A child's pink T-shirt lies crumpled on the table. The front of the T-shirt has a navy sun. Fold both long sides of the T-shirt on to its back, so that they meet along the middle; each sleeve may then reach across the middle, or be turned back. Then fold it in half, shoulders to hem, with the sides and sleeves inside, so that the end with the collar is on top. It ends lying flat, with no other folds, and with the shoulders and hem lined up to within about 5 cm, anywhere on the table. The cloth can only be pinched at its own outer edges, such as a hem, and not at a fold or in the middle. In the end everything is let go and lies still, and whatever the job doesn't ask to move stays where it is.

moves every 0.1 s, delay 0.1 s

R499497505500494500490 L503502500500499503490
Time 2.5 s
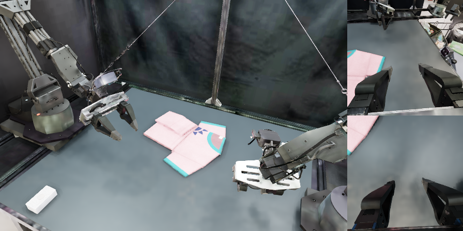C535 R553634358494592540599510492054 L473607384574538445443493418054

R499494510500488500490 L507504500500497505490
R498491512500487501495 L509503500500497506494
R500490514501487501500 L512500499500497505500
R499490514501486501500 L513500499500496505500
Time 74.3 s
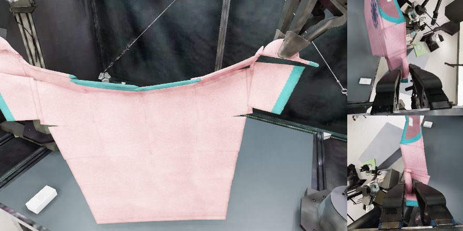C535 R533529328442579480503526597011 L439529337550572452487451414011

R499516500 L500505499
R499516500 L500508499
R499517500 L500509499
R499512500 L501507500
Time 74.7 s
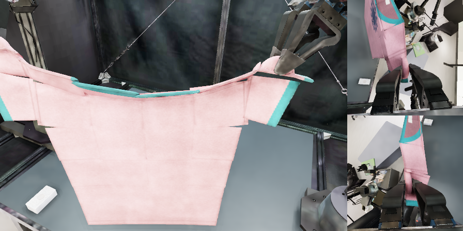C535 R534535328442579480503526597011 L439530337550572451487450414011

R499508505496498503490 L501509505500501501490
R499504511493497505490 L501511509499502501490
R499503513493499504490 L503510511
R499505511494499503490 L504513510500501501490
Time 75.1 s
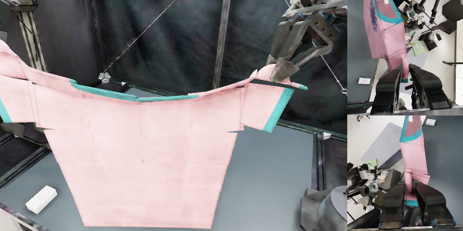C535 R534537331440576476500530595011 L437531339548571449486449415011

R499508508495498503490 L505517510500501501490
R499509510495499503490 L505519511
R499510512495499503490 L505518512500501500490
R500510511495499503490 L505519511500502500490
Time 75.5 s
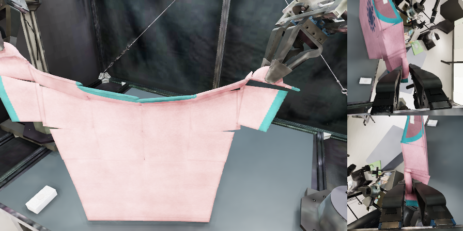C535 R534540335438573471498536593011 L438534342547570446485447417011

R499506507496499502490 L505515508
R499505507496499502490 L505515507
R499508508495498502490 L505518509501501501490
R500510511494499502490 L505519510
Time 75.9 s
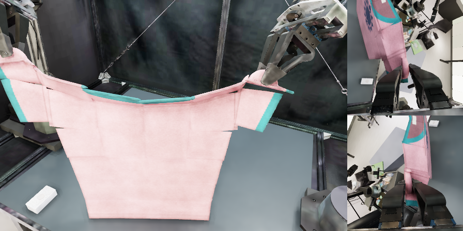C535 R534543338437570467496540592011 L438538346546569444483445418011

R500511512494499502490 L506519511501501501490
R499510511494499503490 L505519511
R498507507496499502490 L504516507
R498509502496499502490 L504518501501501501490
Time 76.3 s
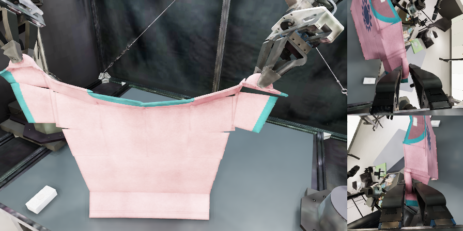C535 R534546342435566463495545589011 L438542350545569443483444419011

R498511496495498502490 L503521495500501501490
R498513495494498502490 L504523494500501502490
R498512496494499503490 L504524494
R498510496495499503490 L504521495500501502490
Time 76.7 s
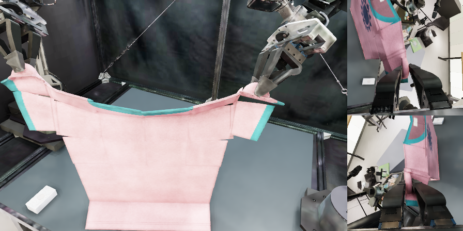C535 R534551341435564459494550587011 L438546349543568441481442420011

R499508502495499503490 L504520502
R499508508495499503490 L504518508
R499508512495500503490 L505519511501500501490
R499510513494500502490 L505519512501501501490
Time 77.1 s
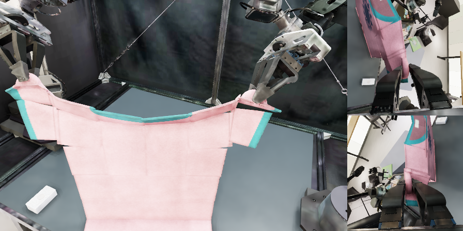C535 R534554343433560455492554584011 L438550350542567439481441421011

R499509513494499502490 L505519512
R499508511495499502490 L505518510500500501490
R499502511493499503490 L504514510500501502490
R500498513490499504490 L505509511499502502490
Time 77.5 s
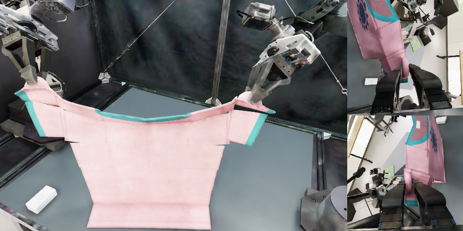C535 R534557347432556452491558581011 L439554354541567438480440423011

R500496511491499503490 L504509509
R500495511490499503490 L504508509499501502490
R499493512490499504490 L504508510499502502490
R499493511492499504490 L505508508
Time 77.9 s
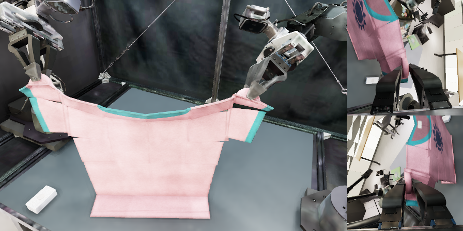C535 R534558351431549446490567573011 L439554358539565435478437425011

R499492513492500505490 L505509509499501503490
R498491514491500505490 L503509509499502503490
R499491512493500504490 L504509508499501503490
R499495511496500504490 L504511507500500503490
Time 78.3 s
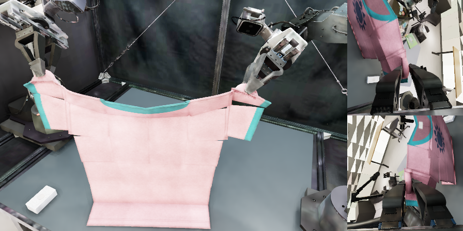C535 R534557355430541442489575565011 L439554361536563432477435428011

R499500510498499503490 L504515506
R499501510498499503490 L505516506501500502490
R499501509498500503490 L505516506
R499501509499500503490 L504516506501500503490
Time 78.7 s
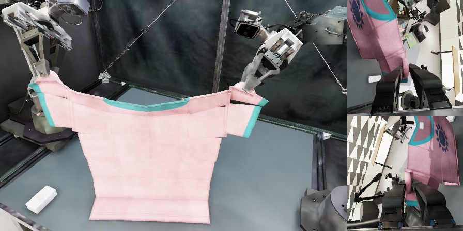C535 R534558359429538440489577562011 L439556364536563431477434428011

R500501508499499503490 L504515505
R500501507499499503490 L505514504
R500501506 L505514504
R499501505499499502490 L504513503501500502490
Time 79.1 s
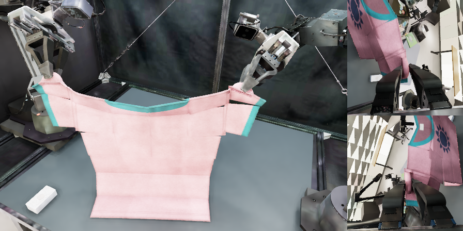C535 R534560361429537440488578561011 L440558366535563430477434429011

R499500505 L504513503
R499499504499499503490 L504512502
R500499504 L504512502
R500499505499500502490 L504512502
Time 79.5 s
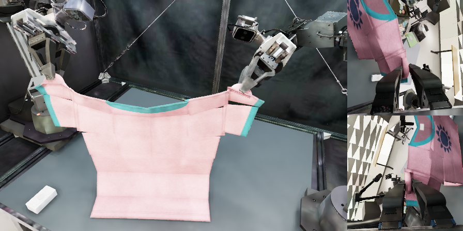C535 R534561363429536439488579560011 L440559368535563430477433429011

R500499504 L504511502501500502490
R499499503 L505511502
R499498504 L505511501
R500499504500500503490 L504511501
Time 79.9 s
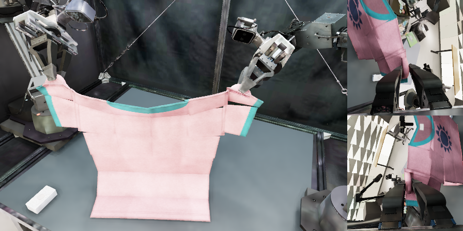C535 R534562364429535439489580559011 L440560369534562430477433429011

R500499504499500503490 L504511501
R500499504499499503490 L504512502
R500500503 L505511502500500502490
R500499503 L504511502
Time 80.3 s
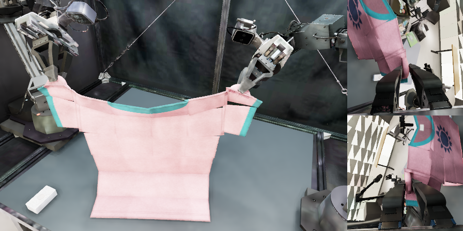C535 R535563365429534439488580559011 L440561370534562430476433429011

R500498503 L504511501
R500498502 L504510500501499503490
R499497501 L504510499501500503490
R499496501 L504509499
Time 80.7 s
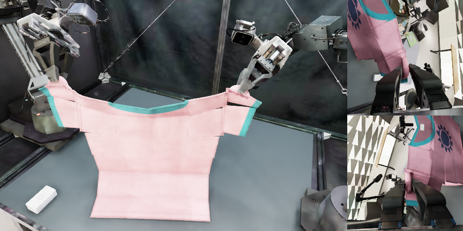C535 R535564366429534439488581558011 L440562370534562429476433430011

R499496501 L504509499
R499496501 L504510499502499503490
R499497500 L503508499
R500497500 L502505499
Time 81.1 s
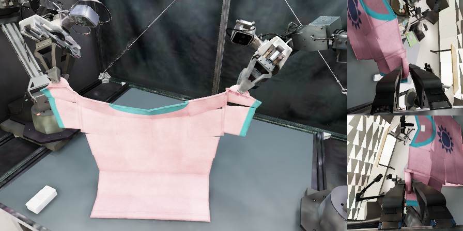C535 R535563366429533438487580558011 L441563370533562429477433430011

R500498501 L501504500
R500498501
hold
hold
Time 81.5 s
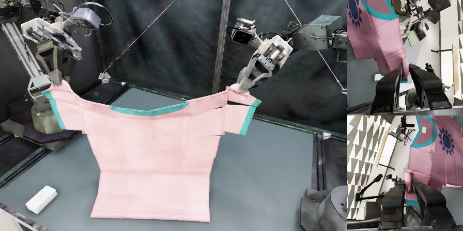C535 R534563366428533438486580558011 L441564370533563430478433429011

hold
hold
R500501502499501500490 L501500505499501500490
R500502504498501500490 L501502511
R501503505498502500490 L501502516498501500490
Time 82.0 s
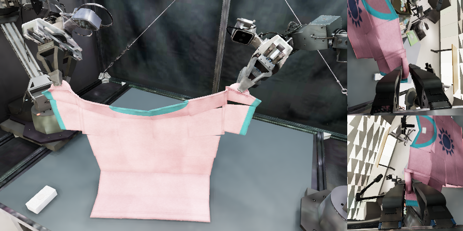C535 R534563366428532438486580558011 L441564371532564430478433429011

R501504505498501500490 L500502517497501500490
R500503505498501501490 L499501517497501500490
R500504505497501501490 L499501516497501500490
R501504504497501500490 L498501515497501500490
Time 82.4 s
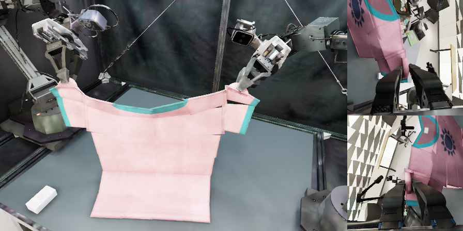C535 R534563368427530439486581557011 L442566377532562428478431431011

R501504502 L498500511
R501504502498501500490 L498500511497501500490
R501504503 L498501512497502500490
R501505504497501500490 L499501515497502500490
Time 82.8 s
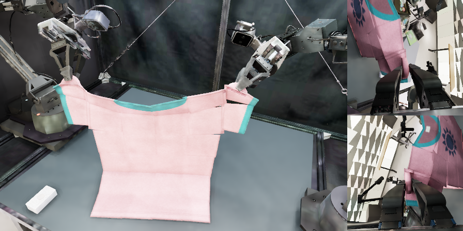C535 R535564370426529439487582556011 L442567382531561427478430432011

R501505505497501500490 L500501515497501500490
R501505503497501500490 L499502514497501501490
R501505503 L498501514497502501490
R501505504497501501490 L498501514496502501490
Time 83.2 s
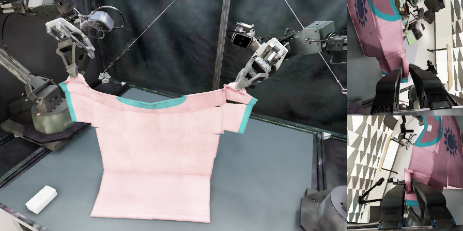C535 R535565372425527440487583554011 L443568388530559425478428434011

R501503502 L498500510497502500490
R501504502 L499501510497501500490
R501504502497501500490 L498501511497502500490
R501505503497501500490 L499502513497502501490
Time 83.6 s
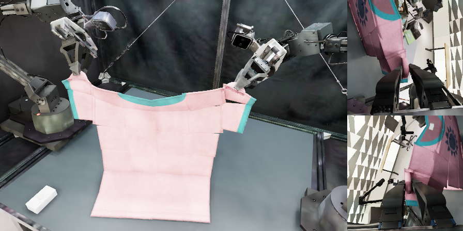C535 R535566374424525440487584553011 L443569392529558424478426436011

R501505503497501500490 L500502514497502501490
R501505503497501500490 L500501513496502501490
R501505502497501500490 L500502514496502501490
R501505503497501500490 L500502514496502501490
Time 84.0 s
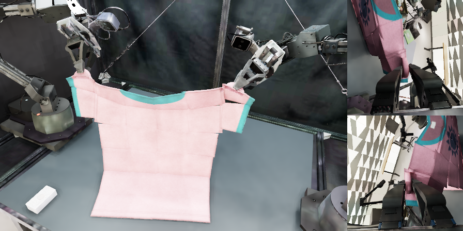C535 R535567376423524441487585551011 L443570398528556422478425438011

R501504501 L499500509497502500490
R502507504497501500490 L499503505496501500490
R502509507496502500490 L499506503496501499490
R502511511494503501490 L499508503496501500490
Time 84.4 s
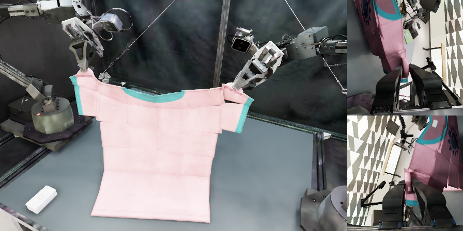C535 R535568378422522442487586549011 L444571402528555421479423440011

R502512511494503501490 L499509503495501500490
R502512511494503500490 L499509503495501500490
R502511510494503500490 L499509503495501500490
R501511510494503501490 L499509503496501500490
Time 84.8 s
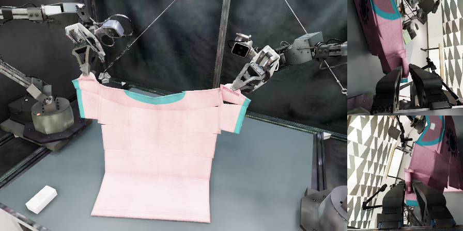C535 R535572383419518444488589545011 L444575404527552419480421442011

R501511511494503501490 L500508503496501499490
R501512511494503500490 L500508503495501499490
R502512510495503500490 L499509503495501499490
R502511510495503500490 L500510503495500500490
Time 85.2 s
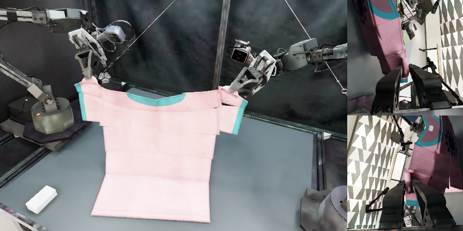C535 R535575388417513446489591539011 L444579406527550418479419445011

R501512510495503500490 L499510502495500500490
R501511510495503500490 L499509502495501500490
R501511511495504500490 L499509503495501499490
R501511511496504500490 L499509503496501499490
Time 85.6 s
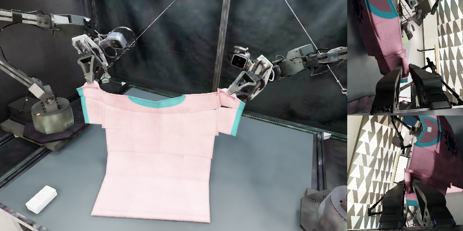C535 R536580392415510449490594534011 L444583408527547416480417447011

R501511511496503500490 L500509502496500500490
R501511511496503500490 L499509502495501500490
R501510511495504500490 L499509502495501500490
R501510511495504500490 L499509503495500500490
